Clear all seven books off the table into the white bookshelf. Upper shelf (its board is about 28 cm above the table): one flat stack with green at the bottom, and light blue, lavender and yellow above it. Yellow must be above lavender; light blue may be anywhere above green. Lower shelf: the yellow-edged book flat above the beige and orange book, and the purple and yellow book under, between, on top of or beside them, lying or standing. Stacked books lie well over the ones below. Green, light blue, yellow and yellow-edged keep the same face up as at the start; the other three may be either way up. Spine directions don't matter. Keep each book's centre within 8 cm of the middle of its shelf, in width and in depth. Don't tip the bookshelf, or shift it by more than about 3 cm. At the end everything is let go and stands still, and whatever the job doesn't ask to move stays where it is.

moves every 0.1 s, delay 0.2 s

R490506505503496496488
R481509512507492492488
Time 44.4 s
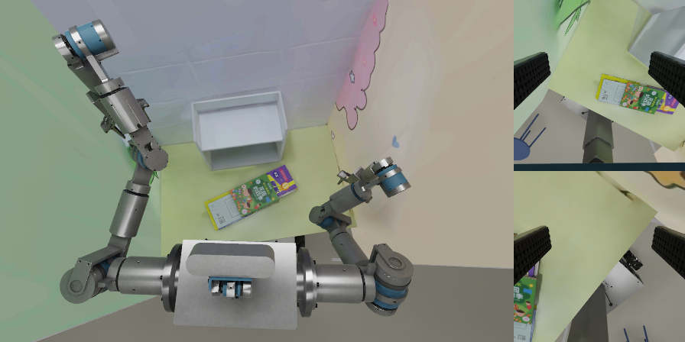C571 R595770317504600502567499426093e553742284 L394699355497600499577503564091e426666315

R466515517508486490492 L499499499
R455520522509483488500e479523445
R447519520507482492500e492521454
R447518516504481496500
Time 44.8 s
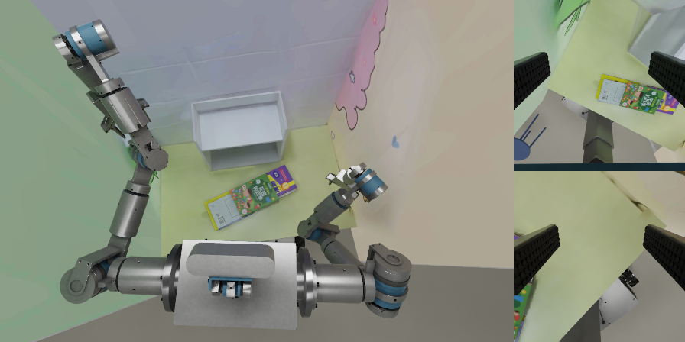C571 R581777324517598513578495438080e543746270 L394699355497600499577502564091e426666315

R445517516503482499500
R444518516503482499500e503509482
R444518515503482499500e511511488
R446518514502481500500
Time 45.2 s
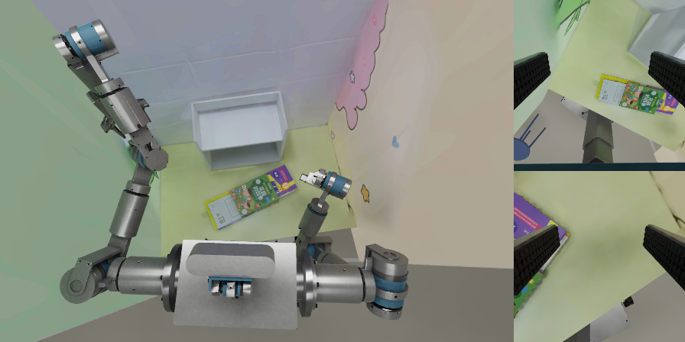C571 R557786331516596522592493461080e539751256 L394699355497600500577502564091e426666315

R444518515502481501500
R444518515502481501500e508504503
R444518514501481501500e512504512
R446518515500481500500
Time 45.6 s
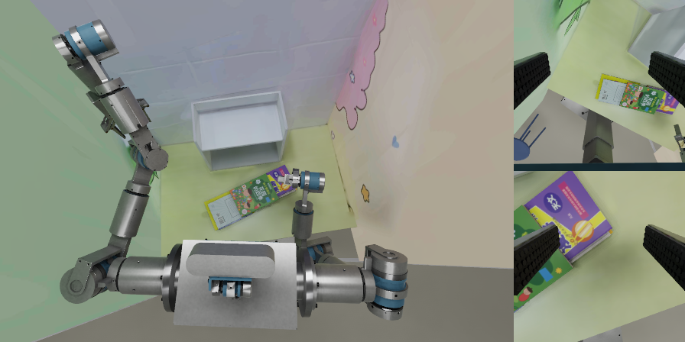C571 R533795337509596527599494488080e540753253 L394699355497600500577502564091e426666315

R444518514498482501500
R444517514497482502500e501492526
R444517514495481502500e502488537
R445518514493481501500
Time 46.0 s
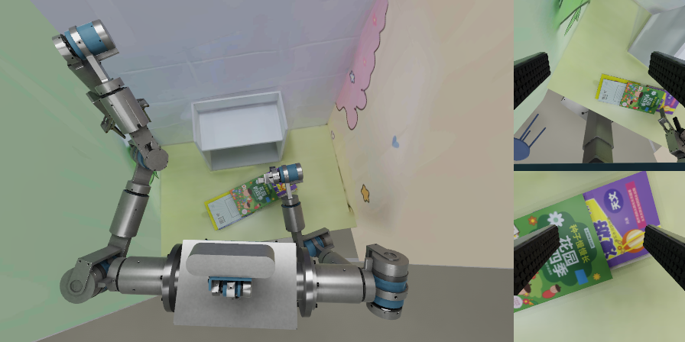C571 R509805342500597524598496517080e540750261 L394699355497600500577502564091e426666315

R448517513492485500500
R450516511491488499500
R468516512495492499500e502471543
R487516514500496500500
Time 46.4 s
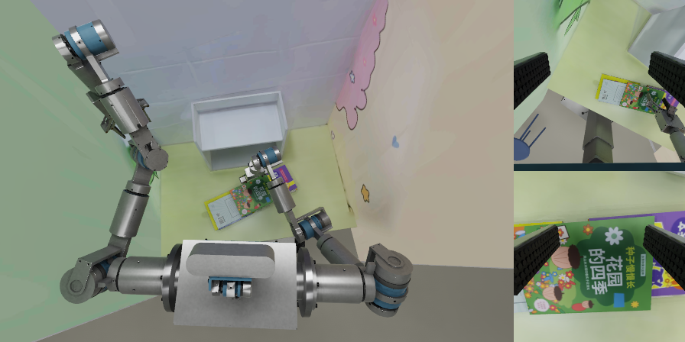C571 R487815346496600509592500540080e539742276 L394699355497600500577502564091e426666315

R495509508
R498500504
R499498503
R499498503
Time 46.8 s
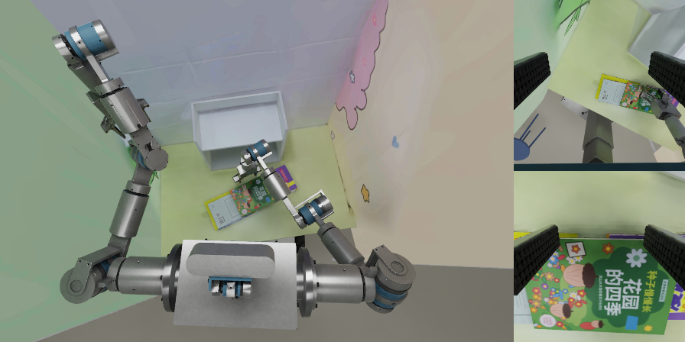C571 R484820349496600508590500543080e539735284 L394699355497600500577502564091e426666315

R500498502
hold
hold
hold
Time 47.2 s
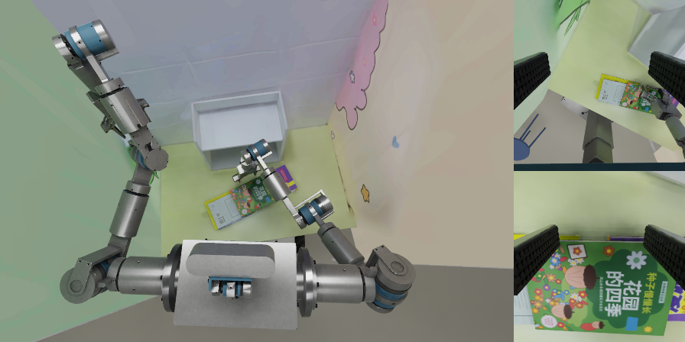C571 R483819349496600508590500543080e539736284 L394699355497600500577502564091e426666315

hold
R498511503502500501500
R495521505503501501500
R496521503
R497517503502500501500
R498513502
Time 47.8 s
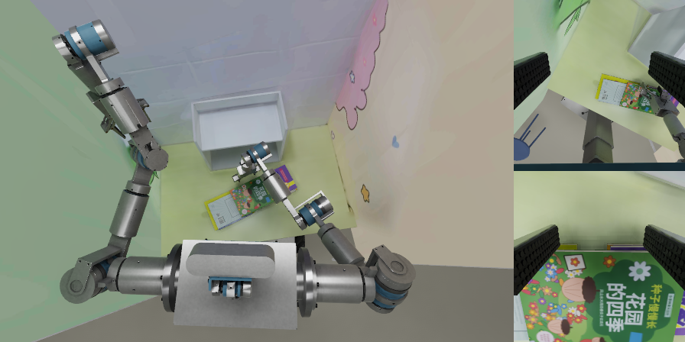C571 R483826351495599511591500542080e539737283 L394699355497600500577502564091e426666315

R499511499
R505506491498500499500
R509501483496500498500e507506500
R511501479496500498500e509508499
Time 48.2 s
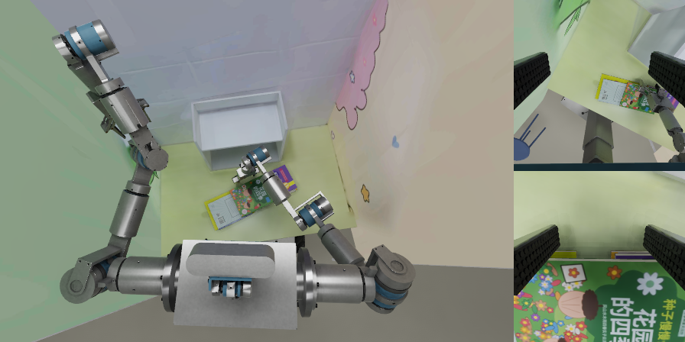C571 R482830350495599512591500542080e540738282 L394699355497600500577502564091e426666315

R511501479496500498500
R511501479495500498500
R510501480496500498500
R504496493
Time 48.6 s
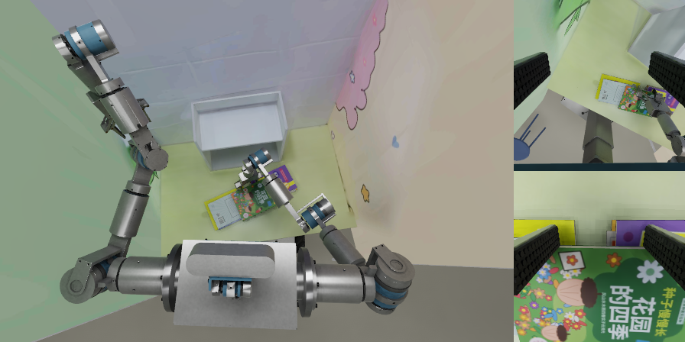C571 R487830341497600505591500542080e542741281 L394699355497600500577502564091e426666315

R497491506
R498472504500501501500e505494512
R500455499e510498511
R511451490495503507460
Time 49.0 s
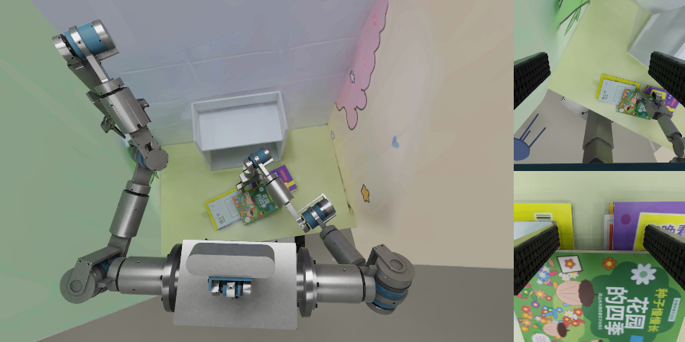C571 R487824339498600503591501541080e545741282 L394699355497600500577502564091e426666315

R520451482491507512460
R523460477486511515473
R521468473482513518493
R520475473482513520500
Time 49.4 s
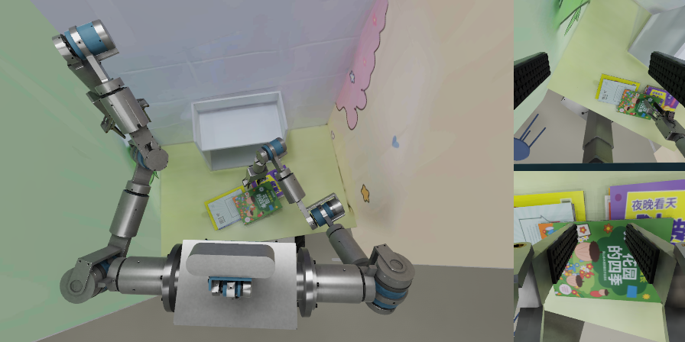C571 R493803333481598492593521531038e554745283 L394699355497600500577502564091e426666315

R517479474483514521500
R516484474484515521500
R514486474486514522500e525524466
R513491474488515522500e521524456
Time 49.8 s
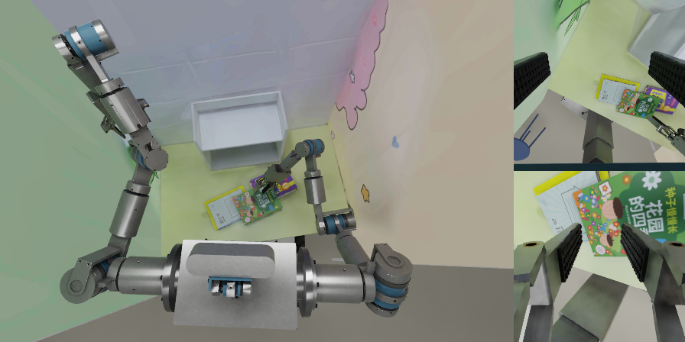C571 R500794321448582477584554502039e564753274 L394699355497600500577502564091e426666315

R512494474489516523500
R510500475491517523500
R509506476494518523500
R508515476498520521500
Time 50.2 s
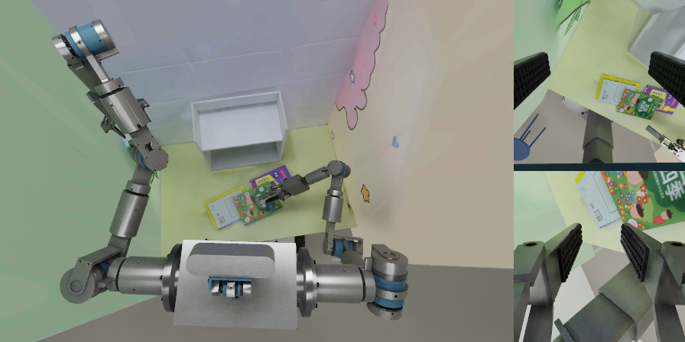C571 R504791311418554483557578474039e569761252 L394699355497600500577502564091e426666315

R508521477500523519500
R518531480502523515500
R528540481504522511500
R522541488507525504500
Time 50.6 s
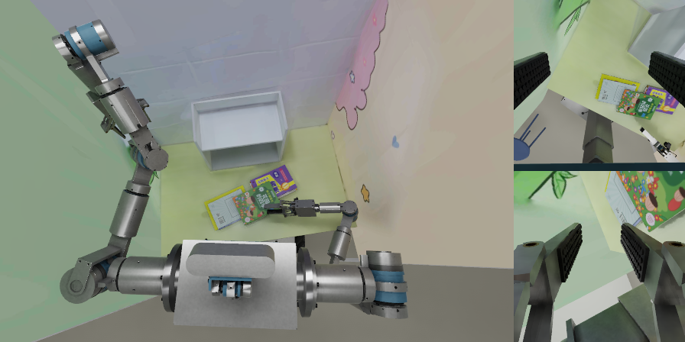C571 R510800302405528513522591465039e566762221 L394699355497600500577502564091e426666315

R512540494508528499500e464474449
R505534496508528496500
R502531497507527493500
R499523497505522494500
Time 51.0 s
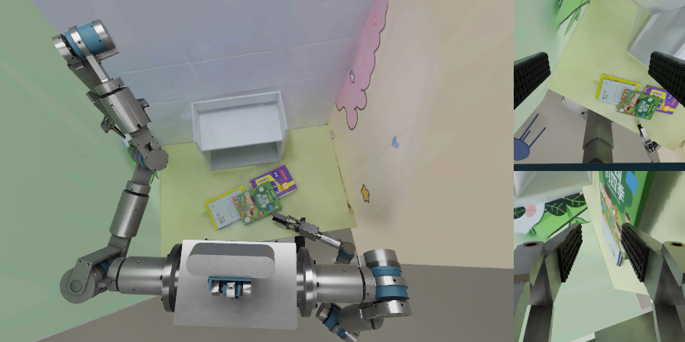C571 R517817299418524552511596473039e555753200 L394699355497600500577502564091e426666315

R498516498503516496500e481480483
R499508499501508499500e497491488
hold
hold
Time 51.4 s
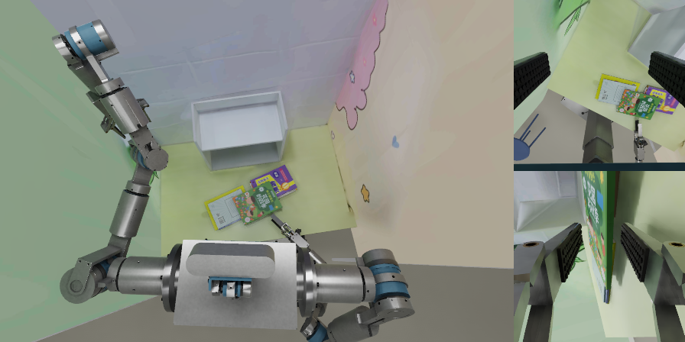C571 R516825297435526571511596475039e543744193 L394699355497600500577502564091e426666315

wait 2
R494503506
R489506511
R487506513
R486506514e508504499
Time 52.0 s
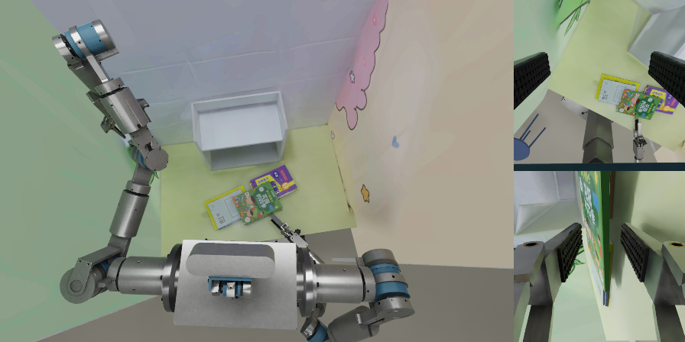C571 R514825300435526572511596475039e544744193 L394699355497600500577502564091e426666315

R483503517e509505498
R482502519
R482500519
R485499517
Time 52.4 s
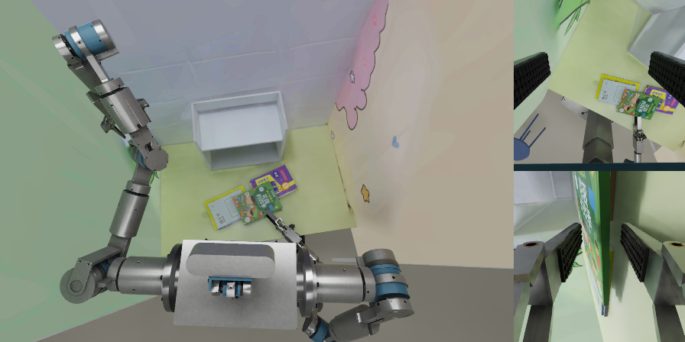C571 R507827307435526572511596476039e545746195 L394699355497600500577502564091e426666315

R491499509500501500461e506503498
R498500502500501500461e509502494
R500501499500500499475
R501501500499500500485
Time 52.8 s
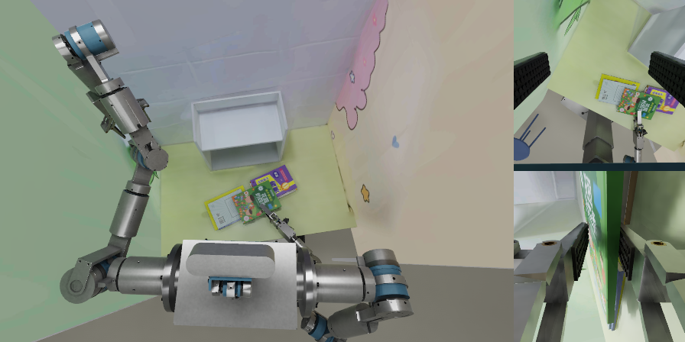C571 R503826312436524573511597477016e544747197 L394699355497600500577502564091e426666315

R501502500499500500486
R501502500499500500486
R501487500500500501490
R500473500501500502490
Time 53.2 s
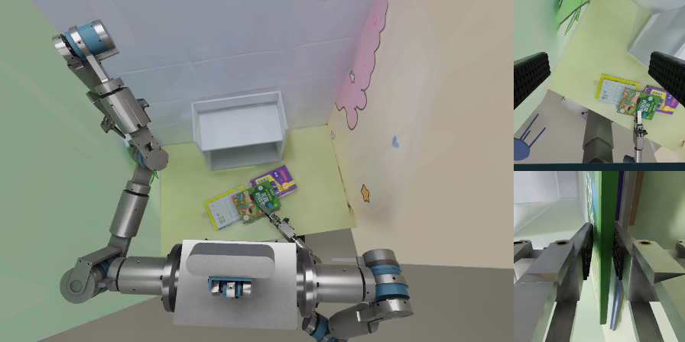C571 R503826312435524572511597477016e544746195 L394699355497600500577502564091e426666315

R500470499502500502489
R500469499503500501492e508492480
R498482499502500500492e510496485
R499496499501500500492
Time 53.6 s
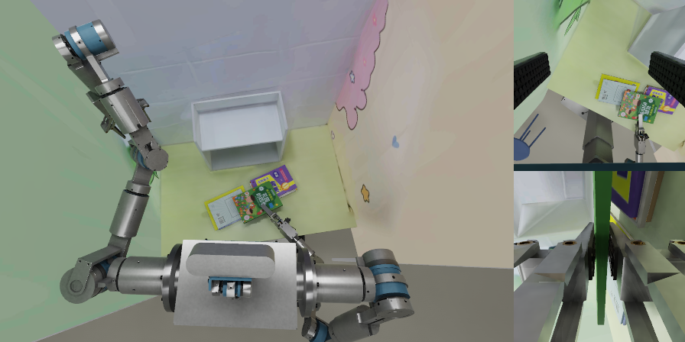C571 R503815312435522573509597478010e544744191 L394699355497600500577502564091e426666315

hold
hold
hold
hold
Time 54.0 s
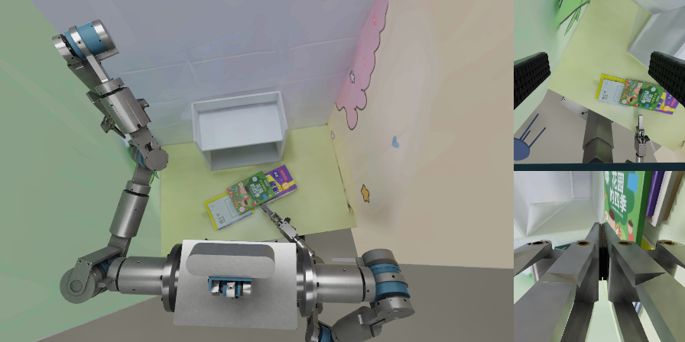C571 R503814312435522573509597479000e546743188 L394699355497600500577502564091e426666315

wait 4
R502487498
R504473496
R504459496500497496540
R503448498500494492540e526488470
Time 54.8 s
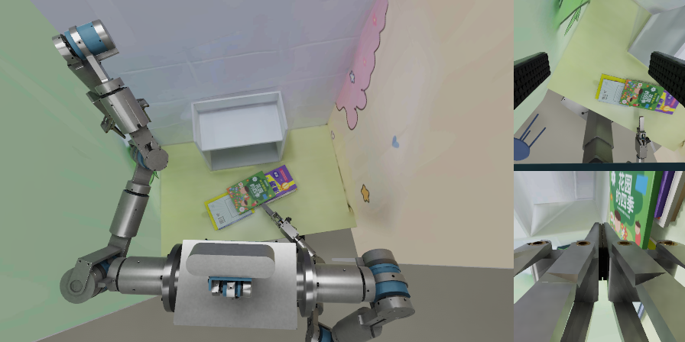C571 R505808311436521573509597479000e548742186 L394699355497600500577502564091e426666315

R494467507502488483540e540511489
R485488516506483476540
R482500525509482474538
R480509528509482475525
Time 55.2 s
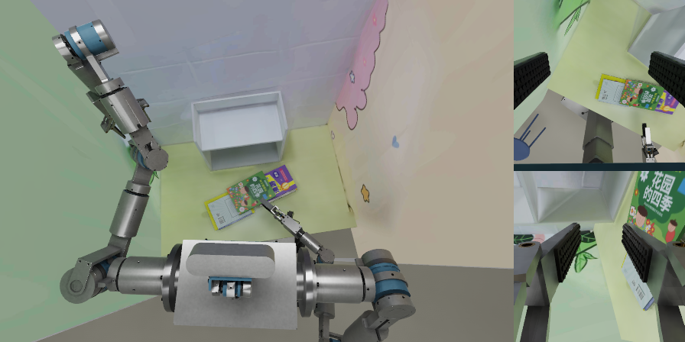C571 R502794314431536563533593484056e556744185 L394699355497600500577502564091e426666315

R480514530507482475509e511537562
R480518530505482474500e506533571
R481521532504482473500
R482521532503483473500
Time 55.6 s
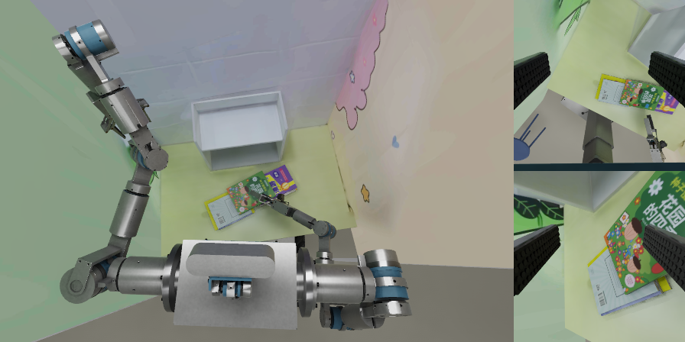C571 R493800327433558547568573506079e560758208 L394699355497600500577502564091e426666315

R482520531502484473500
R482520531500484473500e486495587
R483518531499485472500e484484589
R485517532498486472500
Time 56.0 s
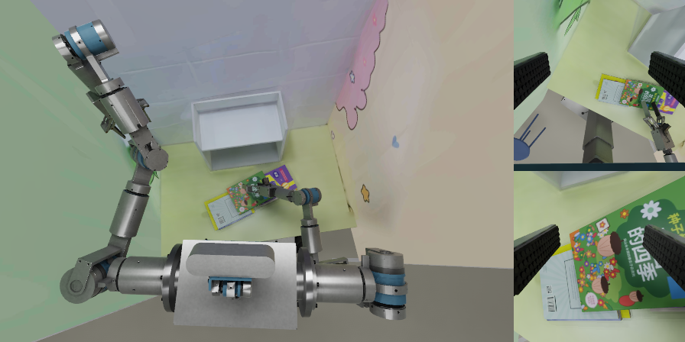C571 R485810339452582531587542526079e554760242 L394699355497600500577502564091e426666315

R485516529497487473500
R486515527497488473500
R488516522499492483500e475457546
R490517518501496494500e491475526
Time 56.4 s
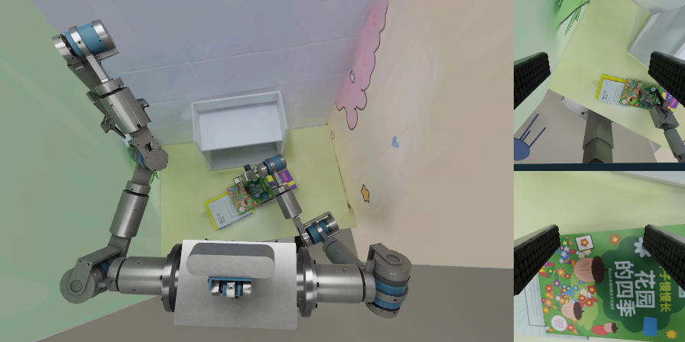C571 R479820350485597517590506543079e545747272 L394699355497600500577502564091e426666315

R497513509
R499501503
hold
hold
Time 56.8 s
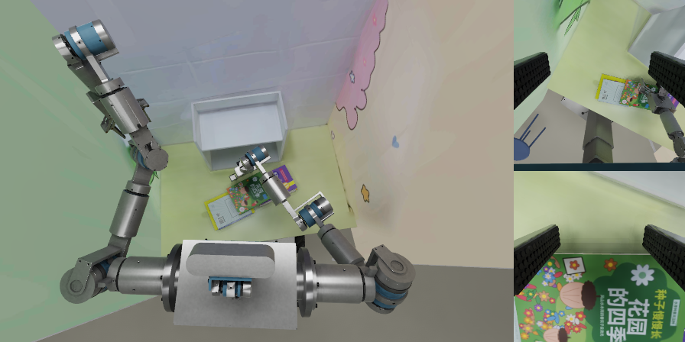C571 R477825354491598518589500546079e539738282 L394699355497600500577502564091e426666315

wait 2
R501507500
R502515499500501500500
R501514499
R500511499
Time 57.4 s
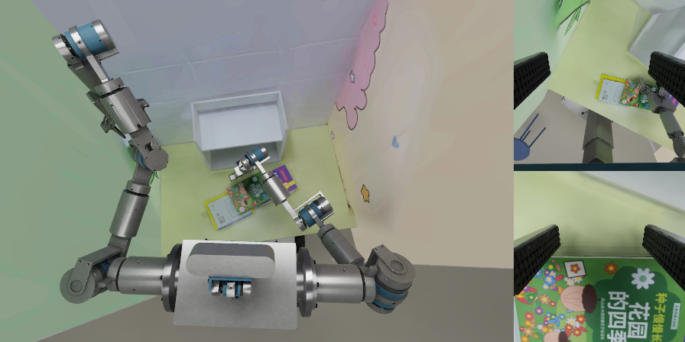C571 R477827355490598518589500546079e540738282 L394699355497600500577502564091e426666315

R504506493
R508502486498500499500
R509501483497500498500e511508500
R510501483498500498500e513509500
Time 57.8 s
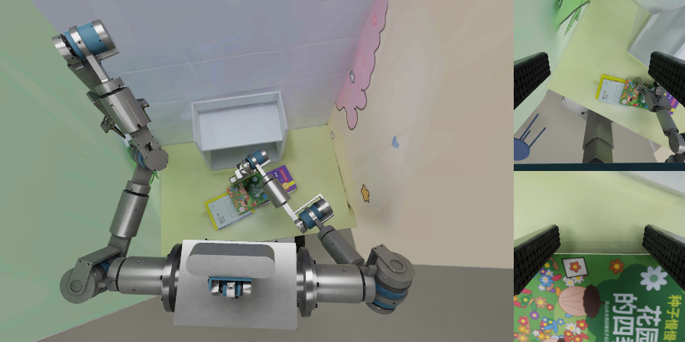C571 R478830351490598517589501546079e541740280 L394699355497600500577502564091e426666315

R511501483498500498500
R511501482497500499500
R510501482497500499500
R511502482497500498500
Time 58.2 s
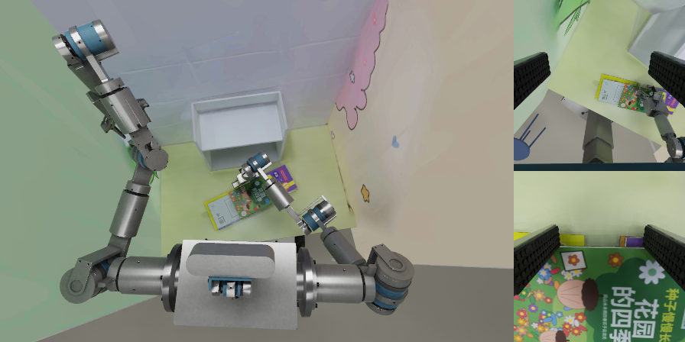C571 R482830344493599513589500545079e545744279 L394699355497600500577502564091e426666315

R510501483497500498500e511507499
R509501484e512506501
R503496495
R497491507
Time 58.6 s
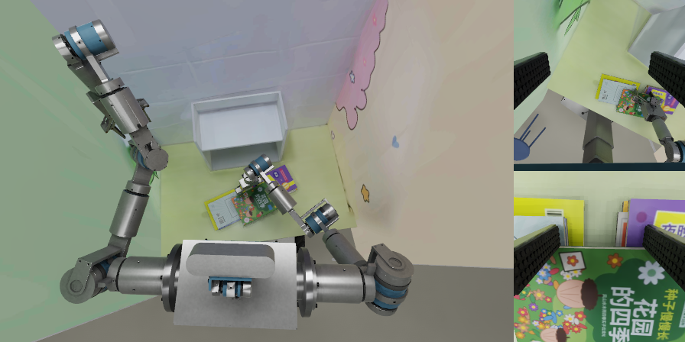C571 R486830337495599510589500545079e548746278 L394699355497600500577502564091e426666315

R499471504500501501500
R502454497500502503500
R513449489495505506461
R522448482491507508461e524503510
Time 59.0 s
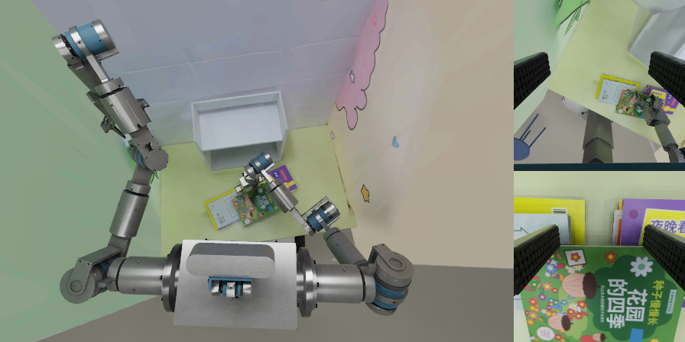C571 R486818337493599510590502544079e551746280 L394699355497600500577502564091e426666315

R526453477487511512474e528506507
R527457474483513516493
R524465473482514518500
R521472474482515519500
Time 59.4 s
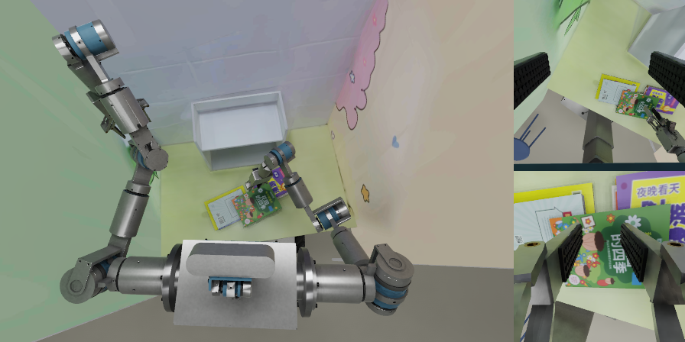C571 R495797327474596493593527527039e559749280 L394699355497600500577502564091e426666315

R518481474482515520500
R516485475483515521500
R513491475485515522500
R512496476486516522500
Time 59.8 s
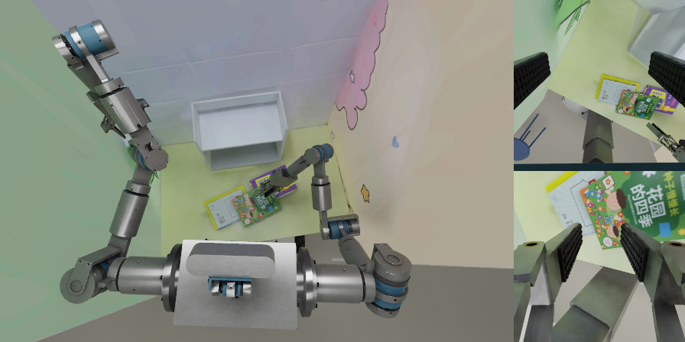C571 R503787316443579480582558495039e567756269 L394699355497600500577502564091e426666315

R509503476489517523500
R507508477491518524500
R506519479495520523500
R504527481499521521500
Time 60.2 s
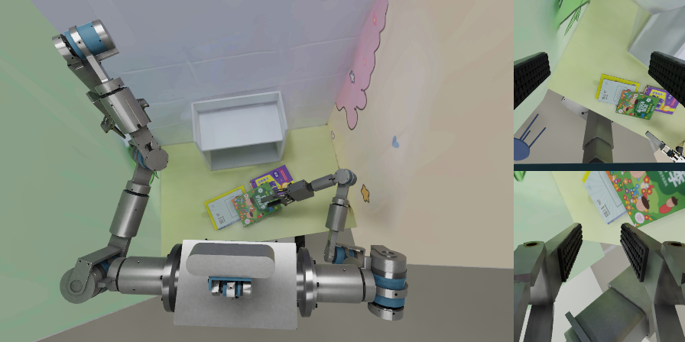C571 R506787306414550488551579467039e570763244 L394699355497600500577502564091e426666315

R513537482502521517500e486491428
R523543485505521513500e488487443
R521546489507523506500
R515546494510526500500
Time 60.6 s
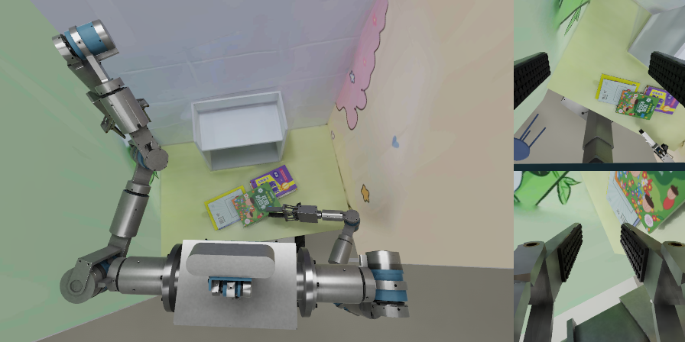C571 R512802299405526519517591463039e564760214 L394699355497600500577502564091e426666315

R507540495510527496500
R503535495508527493500
R500526496506522494500
R499518496504517496500e482479480
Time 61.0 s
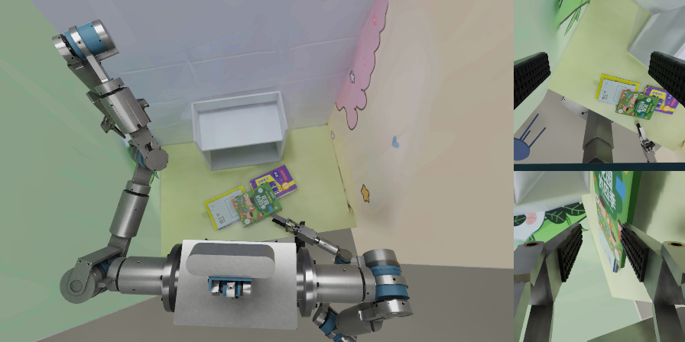C571 R517820297423525558512596475039e553751197 L394699355497600500577502564091e426666315

R499508499502509498500e497490486
R500502498
hold
hold
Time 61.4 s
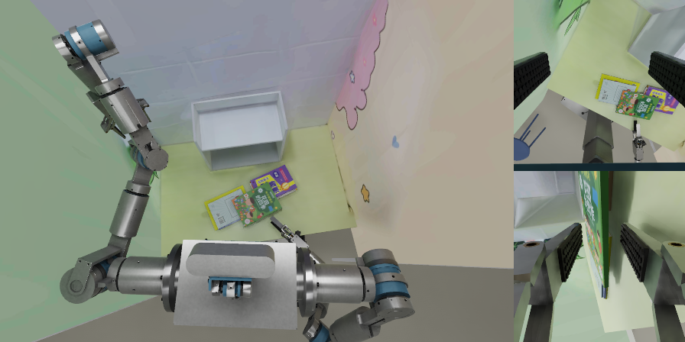C571 R516824296433525570511596476039e545744192 L394699355497600500577502564091e426666315

hold
R494503505
R488506510
R486507513
R485506514e508505500
R483503517e509504498
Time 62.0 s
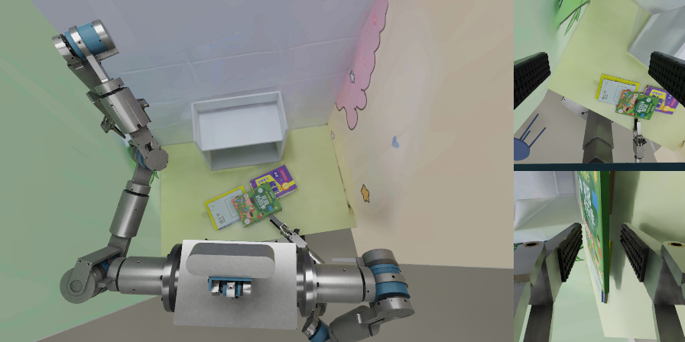C571 R513826300433525570511596476039e545745193 L394699355497600500577502564091e426666315

R481501518
R482500518
R484500517
R491500510500501500461e506503498
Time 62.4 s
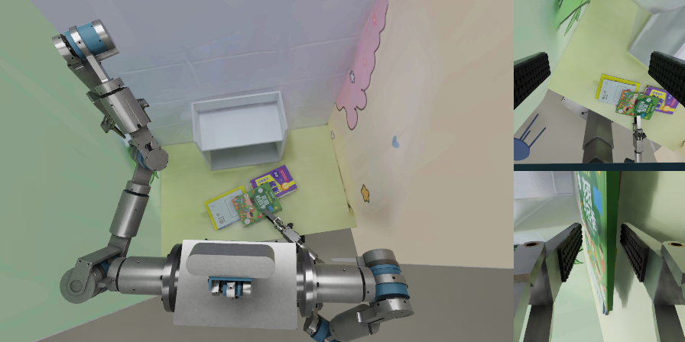C571 R505827307433525570512596476039e546747195 L394699355497600500577502564091e426666315

R497499503500501500461e509502494
R500500499500500500476
R501502500499500500485
R501502500499500500486
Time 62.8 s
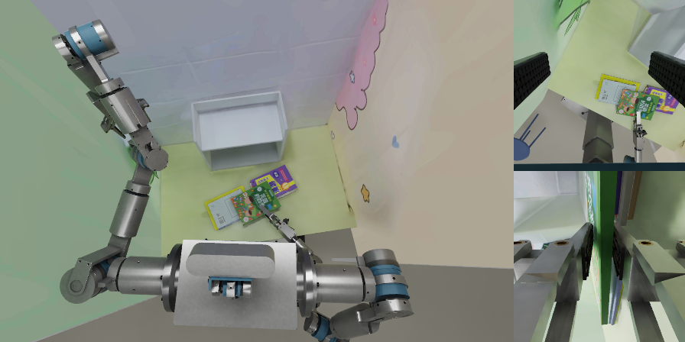C571 R502825311434524571511597478016e546748196 L394699355497600500577502564091e426666315

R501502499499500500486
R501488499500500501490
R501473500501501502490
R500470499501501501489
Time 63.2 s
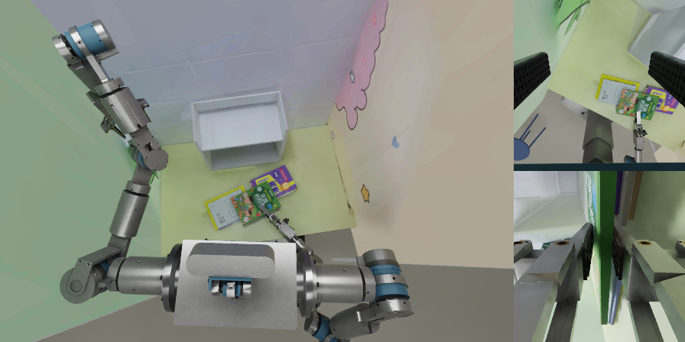C571 R502823311433523571511597479012e546747194 L394699355497600500577502564091e426666315

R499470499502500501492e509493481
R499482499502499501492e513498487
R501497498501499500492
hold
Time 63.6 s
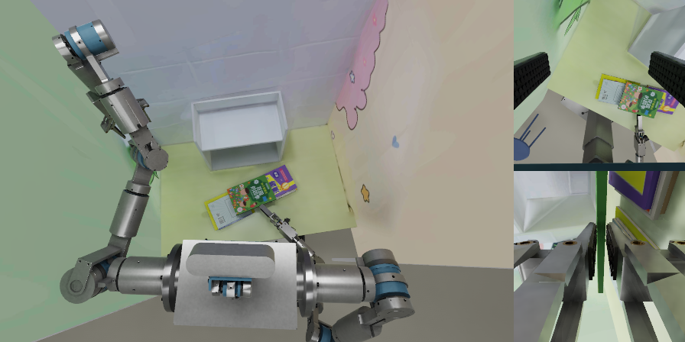C571 R503813311433522571509597479000e547744189 L394699355497600500577502564091e426666315

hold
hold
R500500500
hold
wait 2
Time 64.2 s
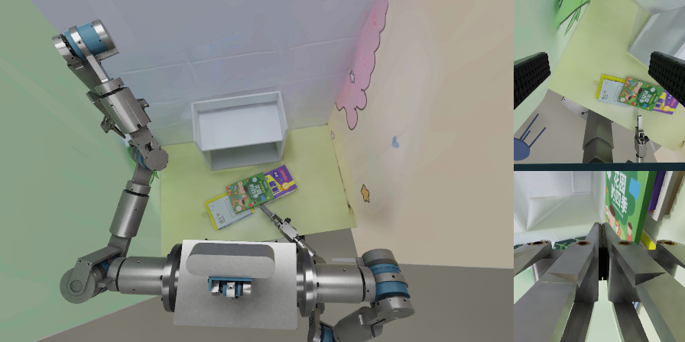C571 R503814310433522571509597479000e548744188 L394699355497600500577502564091e426666315

R502487498
R504475496
R504460496500498497540
R504448497499496493540e523486470
R495463509502490484540e538508488
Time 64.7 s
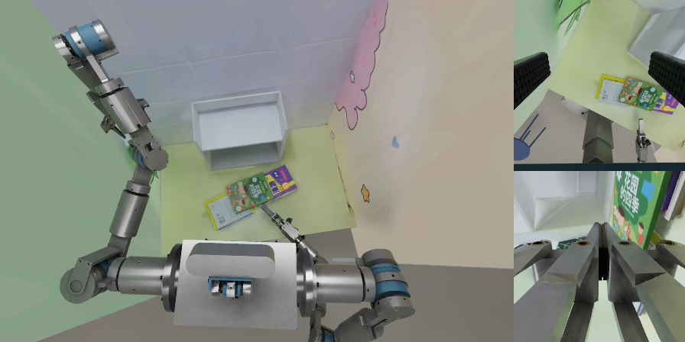C571 R504803309433522571510597479009e551743184 L394699355497600500577502564091e426666315

R488484518505484477540
R484499526508482475538
R481511529508482475525
R480516531506483475509
